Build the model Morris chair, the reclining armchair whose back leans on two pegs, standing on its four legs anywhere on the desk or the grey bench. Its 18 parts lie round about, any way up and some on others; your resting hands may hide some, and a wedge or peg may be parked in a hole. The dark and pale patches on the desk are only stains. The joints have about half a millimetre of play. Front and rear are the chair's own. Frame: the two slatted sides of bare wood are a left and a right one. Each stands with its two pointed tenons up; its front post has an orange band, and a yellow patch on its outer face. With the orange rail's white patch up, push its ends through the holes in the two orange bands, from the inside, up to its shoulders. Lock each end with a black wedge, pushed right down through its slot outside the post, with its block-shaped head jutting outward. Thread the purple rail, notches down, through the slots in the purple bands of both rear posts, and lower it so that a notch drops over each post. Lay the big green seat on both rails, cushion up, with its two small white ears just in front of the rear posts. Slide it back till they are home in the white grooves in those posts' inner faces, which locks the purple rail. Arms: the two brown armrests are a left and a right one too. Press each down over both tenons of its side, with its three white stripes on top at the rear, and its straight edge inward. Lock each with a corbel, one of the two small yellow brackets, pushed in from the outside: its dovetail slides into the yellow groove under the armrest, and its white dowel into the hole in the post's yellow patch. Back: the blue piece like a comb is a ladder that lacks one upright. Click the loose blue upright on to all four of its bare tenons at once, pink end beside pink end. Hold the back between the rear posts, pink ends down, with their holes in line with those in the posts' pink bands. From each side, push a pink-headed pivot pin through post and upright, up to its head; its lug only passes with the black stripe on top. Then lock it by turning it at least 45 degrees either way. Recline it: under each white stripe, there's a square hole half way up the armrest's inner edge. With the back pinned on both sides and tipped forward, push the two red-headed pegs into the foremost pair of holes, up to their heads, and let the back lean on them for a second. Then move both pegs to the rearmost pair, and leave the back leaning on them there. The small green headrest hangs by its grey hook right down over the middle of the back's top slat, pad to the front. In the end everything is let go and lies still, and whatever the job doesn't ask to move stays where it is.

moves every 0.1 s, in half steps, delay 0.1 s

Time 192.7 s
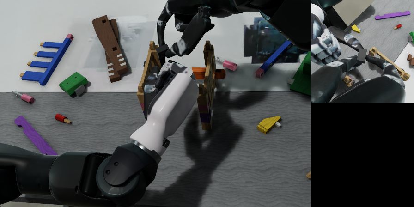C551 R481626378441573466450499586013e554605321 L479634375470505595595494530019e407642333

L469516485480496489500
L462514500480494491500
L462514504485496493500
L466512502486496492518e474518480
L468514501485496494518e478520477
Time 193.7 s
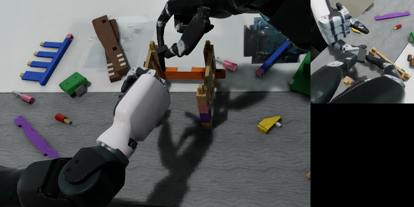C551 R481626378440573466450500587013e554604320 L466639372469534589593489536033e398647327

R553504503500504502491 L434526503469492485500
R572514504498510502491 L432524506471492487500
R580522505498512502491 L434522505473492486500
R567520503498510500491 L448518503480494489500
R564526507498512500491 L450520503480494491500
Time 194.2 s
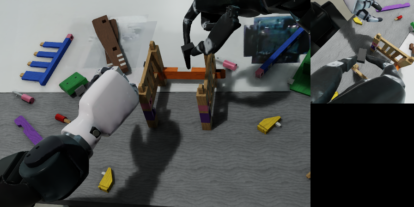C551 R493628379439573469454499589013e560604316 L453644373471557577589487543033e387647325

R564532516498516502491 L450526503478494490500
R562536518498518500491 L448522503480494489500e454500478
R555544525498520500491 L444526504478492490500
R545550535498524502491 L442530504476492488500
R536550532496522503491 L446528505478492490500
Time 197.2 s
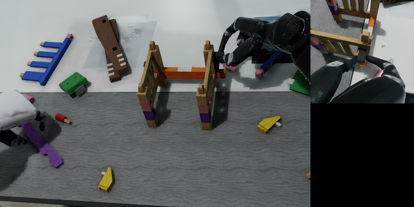C551 R505657400430571497497501600013e552618317 L402675375501600502575498566033e345629306

hold
R502498502502504500492
R506494501504508501492
R506492501506510501492
R506498499504510501492
R504500499
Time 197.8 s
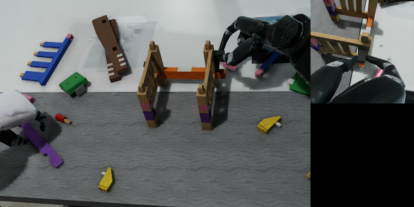C551 R505656401430571502501498600013e553618316 L402675375501600502575498566033e345629306

hold
R504498501
R504498501
R502498502
hold
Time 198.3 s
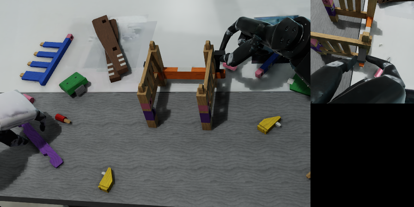C551 R505656400430571504503498600013e554619315 L402675375501600502575498566033e345629306

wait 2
R498504500
R494508499502498498492
R494510499
R496512499
R494512501500500498492
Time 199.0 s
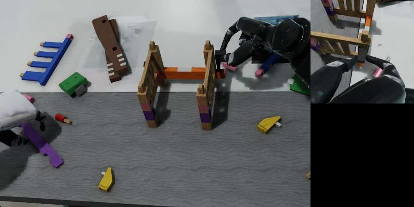C551 R506657401430571505504497600013e554619315 L402675375501600502575498566033e345629306

R494512501499500494492
R492514499498498500492
R493520497495498505492
R495520497495498505492
R499524494500500502492
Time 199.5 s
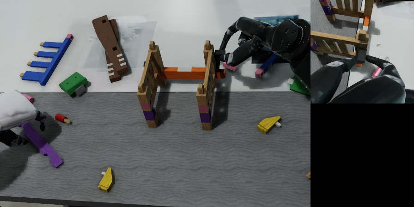C551 R505657402429570505504496600012e553620315 L402675375501600502575498566033e345629306

R499528492504500501492
R496534489501498496492
R494540487496498490492
R488526490497498494492
R489514498495498497492
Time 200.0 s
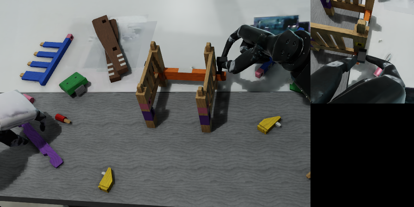C551 R506662401430571507504495600012e552622314 L402675375501600502575498566033e345629306

R490512500492498499492e490488514
R492514499496498501492
R496510503502498502492
R496508501
R496510499
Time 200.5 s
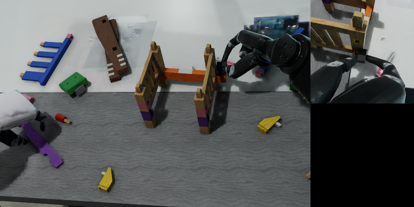C551 R506665401430572505504497600012e551622315 L402675375501600502575498566034e345629306

R493510497
R493508497
R492504499
R494502499
R494502499
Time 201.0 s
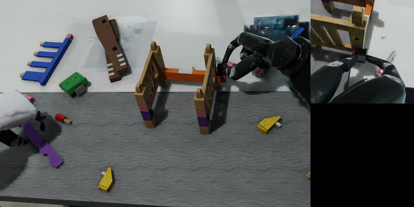C551 R506667401430571505504497600012e551623315 L402675375501600502575498566034e345629306

R494500499
R494500499
R494500499
R496500499
hold
R500488502
R503474504
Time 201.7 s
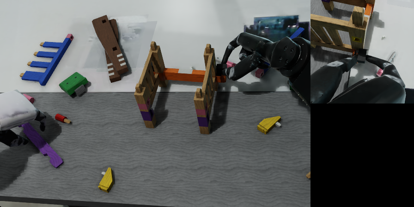C551 R505667401430571505504497600012e551623315 L402675375501600502575498566034e345629306

R505470503
R505466503
R507468503
R507470503
R507470503
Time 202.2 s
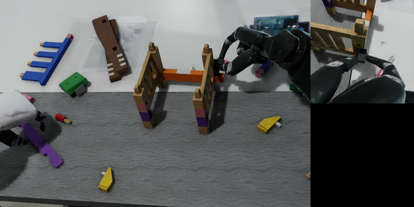C551 R504662400430571504502497600012e552620315 L402675375501600502575498566034e345629306

R507470503
R507468503
R507468503
R507476503
R507486503
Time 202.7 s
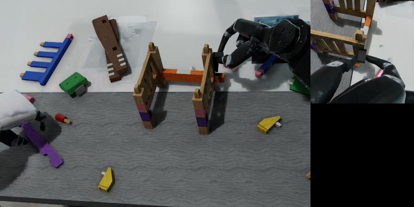C551 R504657400430571504502497600012e554618315 L402675375501600502575498566034e345629306

R507494503
R506494501
R506494501
R506496501
R502498502
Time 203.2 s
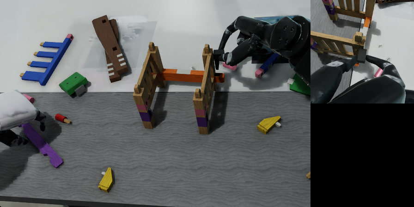C551 R505656400430571504503497600012e555617315 L402675375501600502575498566034e345629306

hold
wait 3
R499504496500504500492
R498506490500506502492
R498506488
R502514486498506500492
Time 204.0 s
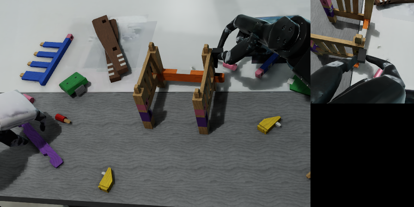C551 R504655400430571506505496600012e555618314 L402675375501600502575498566034e345629306

R502512486498508500492
R500508488
R503506493e508496497
R504504497e506494499
R504504497
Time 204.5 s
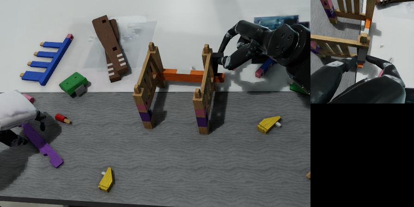C551 R505656398429570508509498600012e557619313 L402675375501600502575498566034e345629306

hold
hold
hold
hold
hold
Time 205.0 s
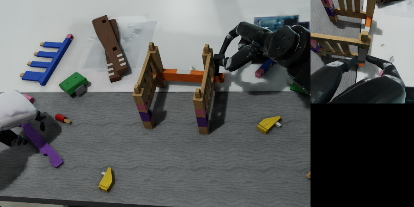C551 R505656398429570508509498600012e557619312 L402675375501600502575498566034e345629306

hold
R496502501
R492506499500496500492
R494508501
R498510502
R494512501500500498492
R492512499499500496492
R491516497496500501492e497490509
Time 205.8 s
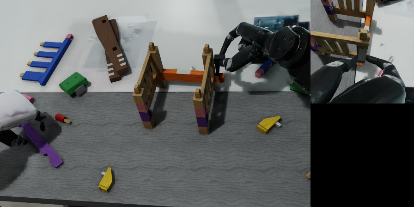C551 R505657398429570508508497600012e557618313 L402675375501600502575498566034e345629306

R495522497493500505492e497492507
R501518496494498503492
R503524493500498502492
R501528494504500501492
R498534490501500496492
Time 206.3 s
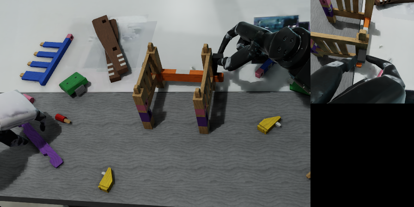C551 R504657399427568509508495600012e557617314 L402675375501600502575498566034e345629306

R494538487496500490492
R494536487495500493492
R500500500500500500492
hold
R500504498
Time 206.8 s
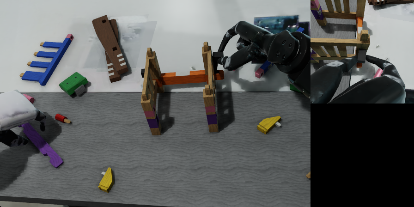C551 R504657400428568512509492599012e557618313 L402675375501600502575498566034e345629306

R500506498
R500510498
R499514496
R499512496
R497512496
R497512496
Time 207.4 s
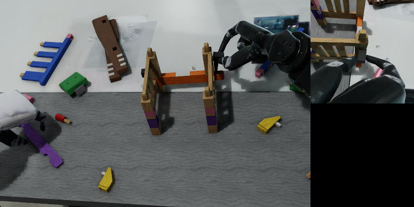C551 R505657400428568512509491599012e557618313 L402675375501600502575498566034e345629306

R497512496
R497512496
R499512496
R497510494
R497510494
R498502490495500497492
R498494486491498495492
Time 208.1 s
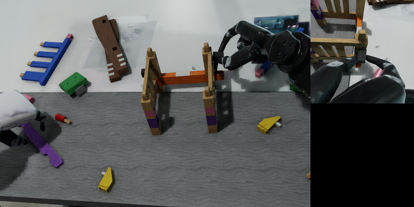C551 R504657400428568512509491599012e556618313 L402675375501600502575498566034e345629306

R500490486489498496492
R498486488489498498492
R499484494
R500484502e507480505
R501484504e505482505
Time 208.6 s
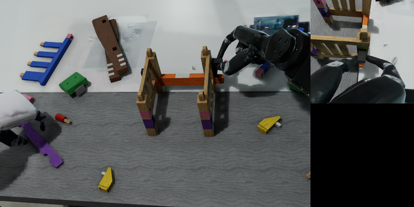C551 R504659397430571506508499600012e557616314 L402675375501600502575498566034e345629306

R501484506
R501482506
R501482506
R501488506
R501492504
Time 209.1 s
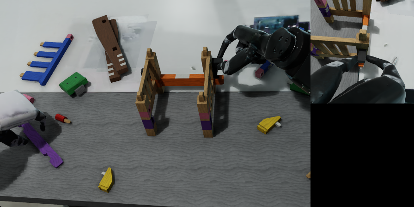C551 R504658397430571506507499600012e558615314 L402675375501600502575498566034e345629306

R500496502
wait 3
R502500498500498498492
R504502497502494498492
R504500497504492497492
R503502495501492496492
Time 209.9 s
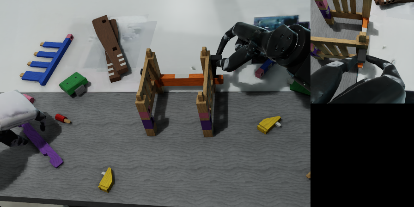C551 R503656397429570505505497600012e558614314 L402675375501600502575498566034e345629306

R503502495499494496492
hold
hold
hold
hold
hold
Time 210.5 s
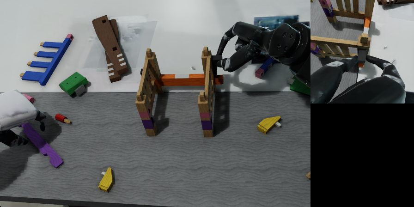C551 R504656397430571503502497600012e558613314 L402675375501600502575498566034e345629306

hold
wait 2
R498502500500500502492
R496504499499500504492
R495506497
R495506497499500504492
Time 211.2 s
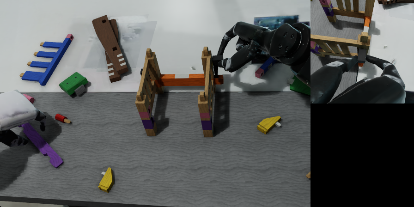C551 R504656397430571503502497600012e558614314 L402675375501600502575498566034e345629306

R498510498
R500516498
R496516499500500498492
R492516499499500494492e495492509
R492516499496500501492e493494507
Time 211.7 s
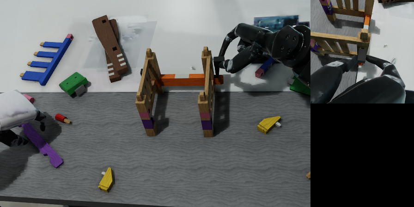C551 R504657397430571504502496600012e558614314 L402675375501600502575498566034e345629306

R497522494493500505492
R499524494493500505492
R499528492499500504492
R498532490502502502492
R494536489500502498492
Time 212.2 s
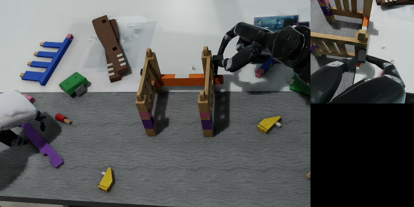C551 R504658398428569505502495600012e557614315 L402675375501600502575498566034e345629306

R492536487499500492492
R491526493495498495492
R491520497490500500492
R494514499492500501492
R494512499498500502492
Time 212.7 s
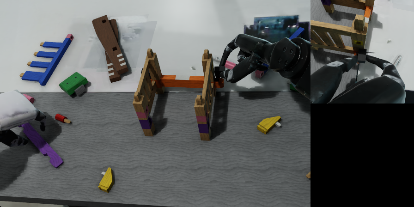C551 R504664397431572503502498600012e556616315 L402675375501600502575498566034e345629306

R496514499503500504492
R496512499
R495514497
R495514497
R493510497
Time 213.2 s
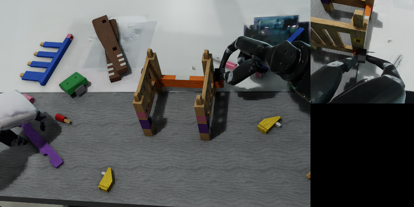C551 R504666397430571503502497600012e555617315 L402675375501600502575498566034e345629306

R496508499
R496506499
R495504497
R495504497
R498504498
R498504498
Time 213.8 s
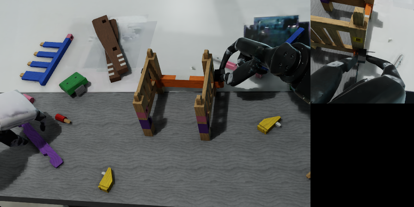C551 R504667397429571504502497600012e555618315 L402675375501600502575498566034e345629306

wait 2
R500490500
R502478502
R502472502
R502472502
R503472504
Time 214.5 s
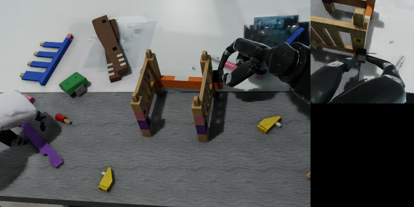C551 R503666396430571503501498600012e556617314 L402675375501600502575498566034e345629306

R503470504
R505470503
R505468503
R505470503
R505470505
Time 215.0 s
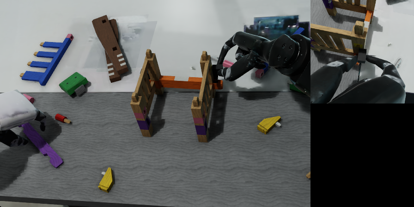C551 R503661396430571503501498600012e557614314 L402675375501600502575498566034e345629306

R505470505
R503470506
R503476504e507476505
R505484503e507480503
R505488503
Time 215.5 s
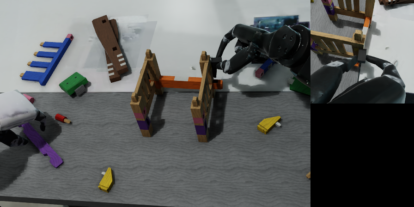C551 R503657396429571503502498600012e559612315 L402675375501600502575498566034e345629306

R503490504
R503492504
R503492504
R503492504
R502496502
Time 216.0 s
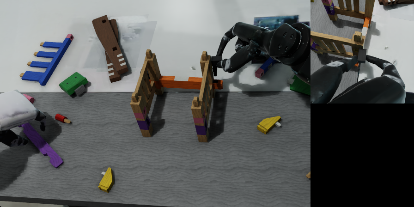C551 R504656396430571503501498600012e559610315 L402675375501600502575498566034e345629306

hold
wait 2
R499502494500506500492
R500504488498512500492
R500508486498510500492
R501512484498510500492
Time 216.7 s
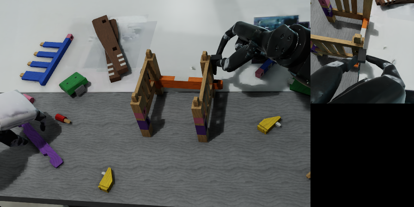C551 R503655396430571507506497600012e560610314 L402675375501600502575498566035e345629306

R501510484496512503492
R500508486496508503492e510484498
R501508492e507482503
R504502497
hold
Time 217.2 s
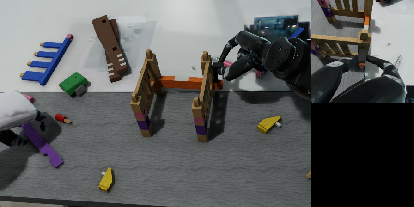C551 R504657393430570510513499599012e562609313 L402675375501600502575498566035e345629306

hold
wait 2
R498502500
R494502501502500500492
R494506501
R496512499e497488507
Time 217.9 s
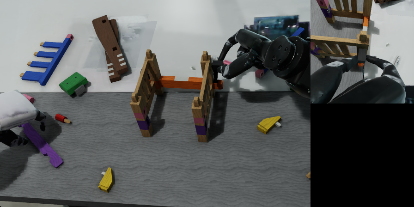C551 R504656394430570511513498599012e562609313 L402675375501600502575498566035e345629306

R496514501502500498492e494482511
R498512502501500492492
R499508504498500498492
R496512501495500507492
R498512500495500507492
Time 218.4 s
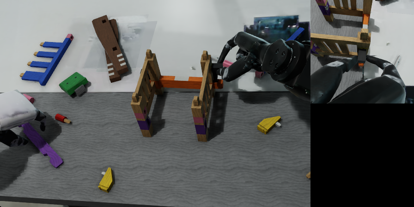C551 R503658394430571511513497599012e561607315 L402675375501600502575498566035e345629306

R500516498503500504492e496498503
R499520496507500503492e498502500
R497522494503500495492
R493518497503500491492
R494520499497500492492
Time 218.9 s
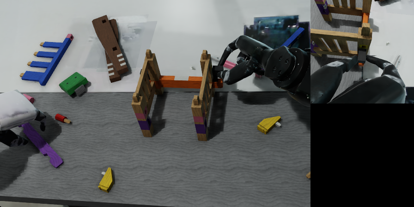C551 R504661394429569513513495599012e560607315 L402675375501600502575498566035e345629306

R496522499491500497492
R498516498492500499492
R498516500498500500492e493496507
R500518498503500504492e495500505
R500518498
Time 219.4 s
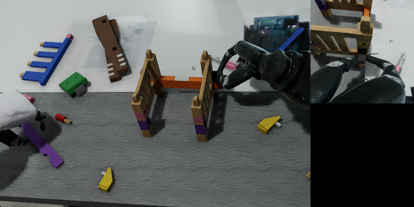C551 R503664394430570511513497599012e559607316 L402675375501600502575498566035e345629306

R499516496
R500514498
R498512498
R499512496
R499510496
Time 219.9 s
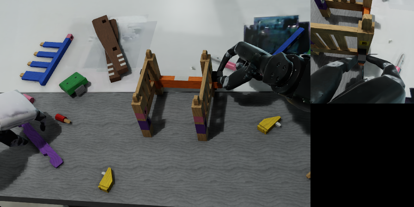C551 R503665394429569512513496599012e559608316 L402675375501600502575498566035e345629306

R499512496
R499512496
R499510496
R499508496
R499508496
R499504496
R500500498
R500502498500500500522
R502502500500502500522
R500502500500500500512
R500496502
R498492502
R500492502
